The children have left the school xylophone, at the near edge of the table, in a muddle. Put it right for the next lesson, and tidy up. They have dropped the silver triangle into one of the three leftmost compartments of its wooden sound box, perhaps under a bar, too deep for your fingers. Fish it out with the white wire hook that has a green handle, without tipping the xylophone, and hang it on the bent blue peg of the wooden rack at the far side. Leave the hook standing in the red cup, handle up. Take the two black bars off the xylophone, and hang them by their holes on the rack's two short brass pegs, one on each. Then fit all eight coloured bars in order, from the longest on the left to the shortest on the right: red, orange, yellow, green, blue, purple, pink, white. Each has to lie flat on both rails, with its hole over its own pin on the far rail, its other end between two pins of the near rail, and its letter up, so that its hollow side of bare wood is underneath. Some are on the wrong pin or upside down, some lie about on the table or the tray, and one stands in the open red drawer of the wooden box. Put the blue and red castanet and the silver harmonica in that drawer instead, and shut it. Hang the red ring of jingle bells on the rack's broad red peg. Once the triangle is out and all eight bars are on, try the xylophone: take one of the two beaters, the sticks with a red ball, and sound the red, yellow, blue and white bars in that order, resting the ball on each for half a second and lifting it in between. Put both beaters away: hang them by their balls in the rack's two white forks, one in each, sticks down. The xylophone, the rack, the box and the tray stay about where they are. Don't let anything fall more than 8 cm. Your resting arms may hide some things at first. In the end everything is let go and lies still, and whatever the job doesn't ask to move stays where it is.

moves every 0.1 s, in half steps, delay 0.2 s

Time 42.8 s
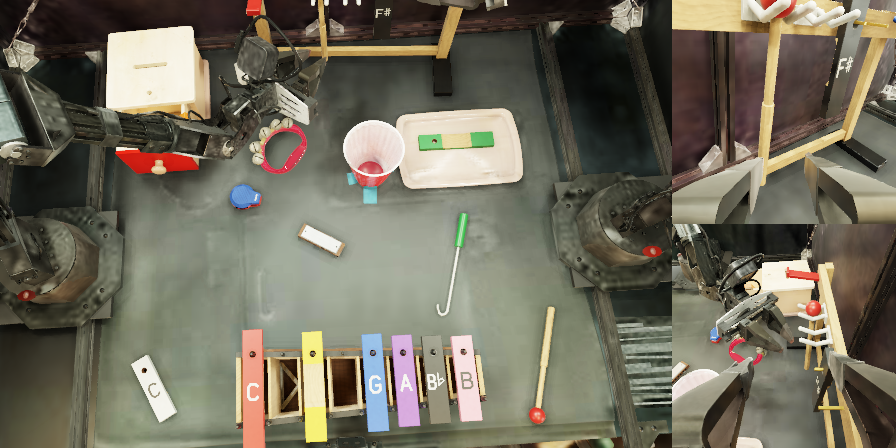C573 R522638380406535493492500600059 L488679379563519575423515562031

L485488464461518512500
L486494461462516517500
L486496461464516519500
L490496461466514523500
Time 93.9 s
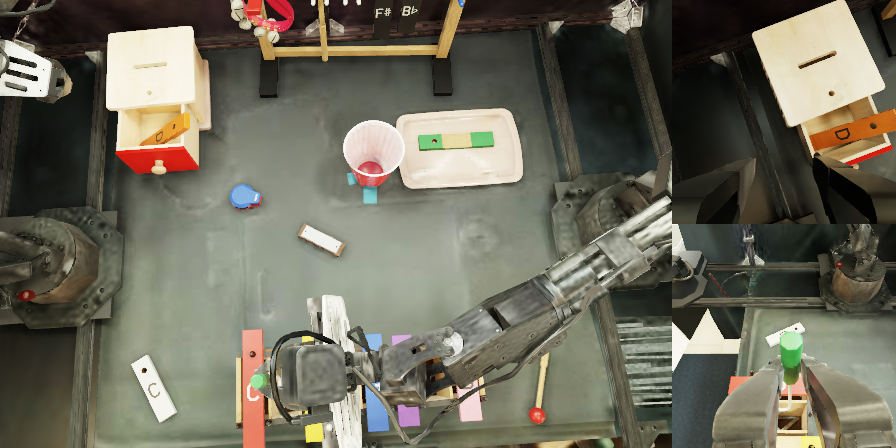C573 R475641250411544489487498599013 L395655351513590541404501528042

R500496500
hold
hold
R500500500500488500490
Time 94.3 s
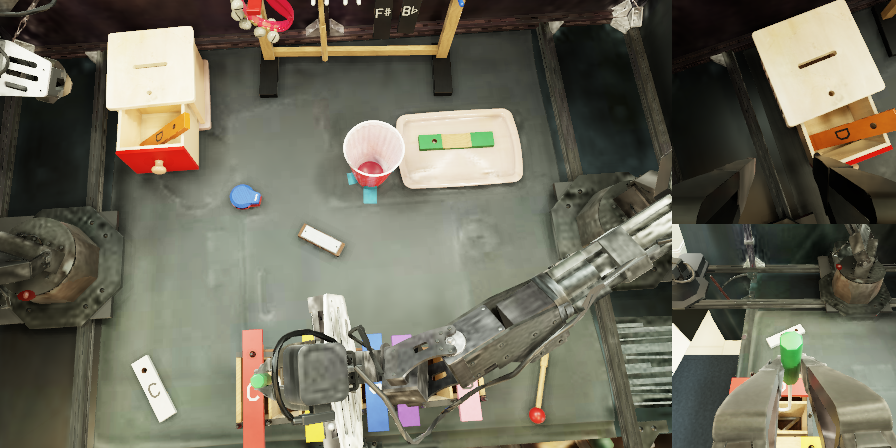C573 R475641250411544489487499599013 L395655351513590541404501528042

R498502498500476500490
R496506504498472500490
R493510511496476500490
R495508510496480498490
R498508504496482498490
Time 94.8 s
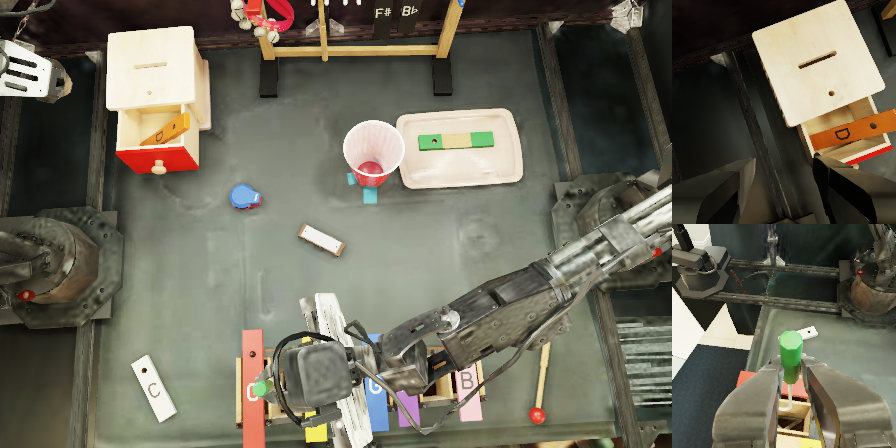C573 R475641248413543476472497596013 L395655351513590541404501528042

R498506504494484497490
R498506504494486497490
R495506508494488497490
R495504506494486497490
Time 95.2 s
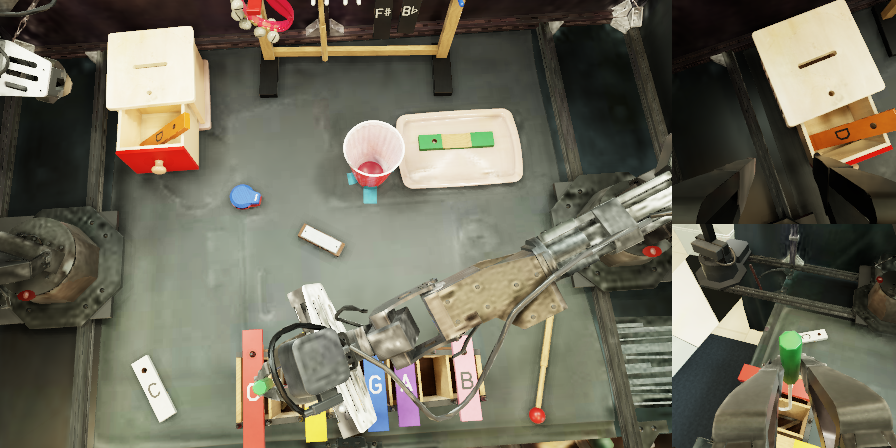C573 R475642248417544465460496591013 L395655351513590541404501528042

R495504506494486497490
R495506506492486495490
R494508503492484497490
R494508503494480497490
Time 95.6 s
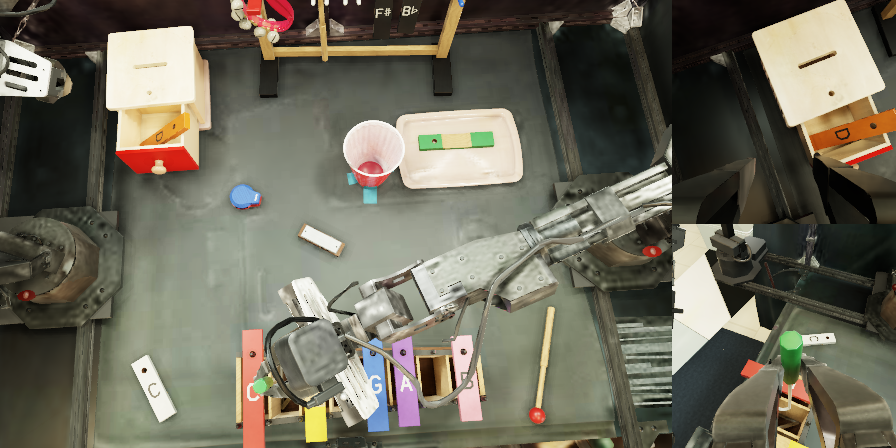C573 R475642248421544457450496586013 L395655351513590541404501528042

R492512503494480495490
R490516503494480495490
R488520501494488495490
R486526503494496497490
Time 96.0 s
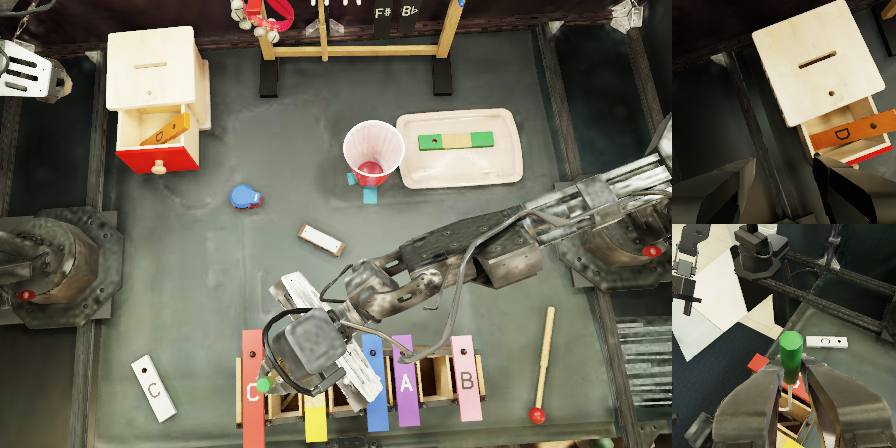C573 R476643248428544446439496579013 L395655351513590541404501528042

R488532501
R488540503
R489554505
R489558505
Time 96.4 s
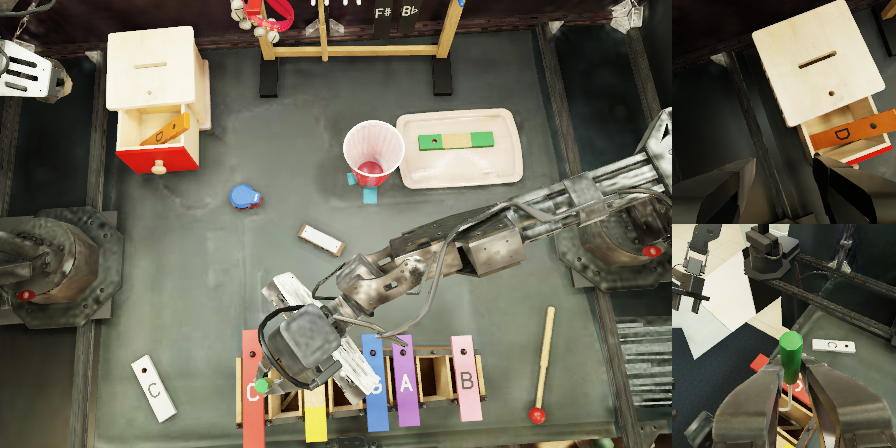C573 R475645248430542442435497576013 L395655351513590541404501528042

R489562507499502494490
R489564507499502494490
R489562507
R491562507498504496490
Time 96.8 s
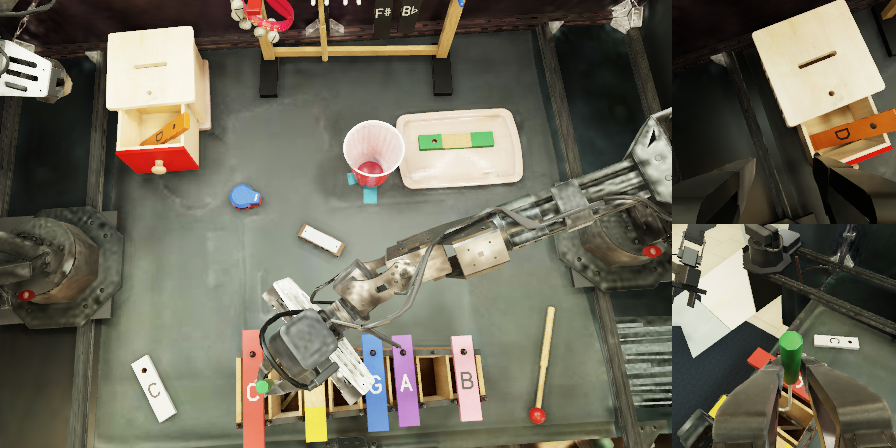C573 R475651247431543442435497576013 L395655351513590541404501528042

R493556507498502496490
R493552507496502496490
R495548508497502494490
R495548508497504494490
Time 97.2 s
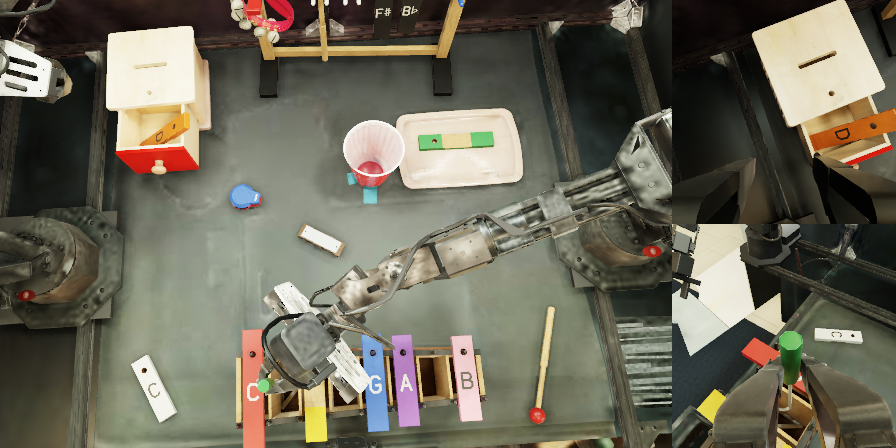C573 R474658247431542442435496576013 L395655351513590541404501528042

R495546508498504496490
R495548506
R498548504
R497546506
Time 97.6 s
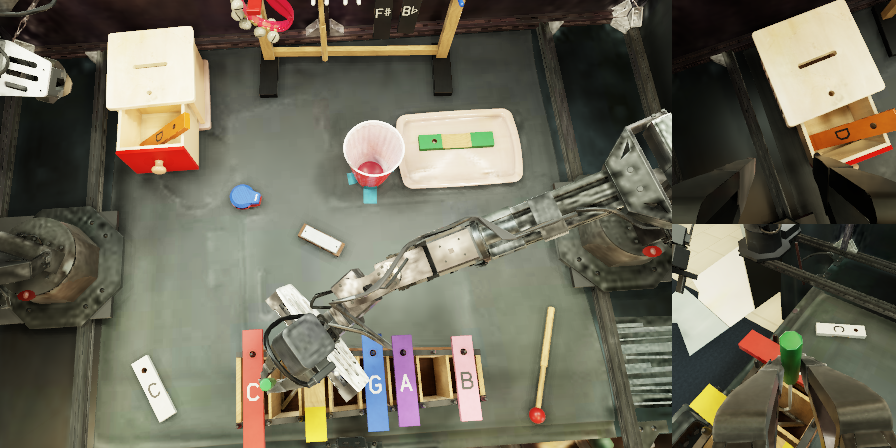C573 R474663248430542442435497576013 L395655351513590541404501528042

R500540504
R502538504
R506530501
R506528501
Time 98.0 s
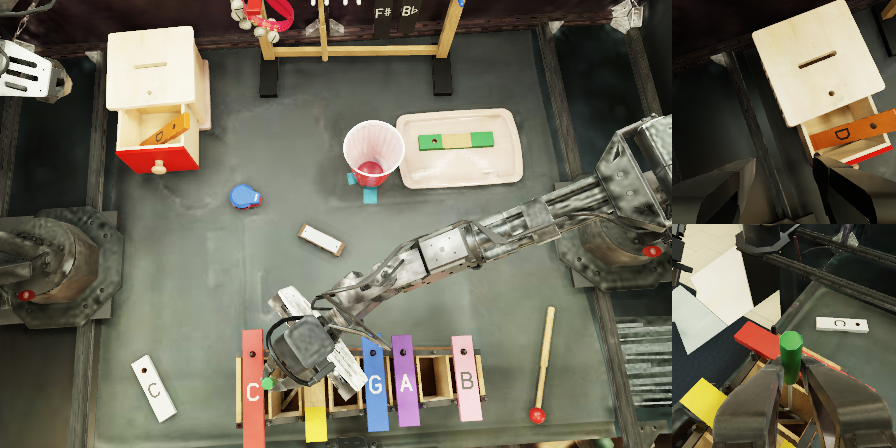C573 R474668248430542443436497576013 L395655351513590541404501528042

R509524495
R511520489
R511516485
R511512485
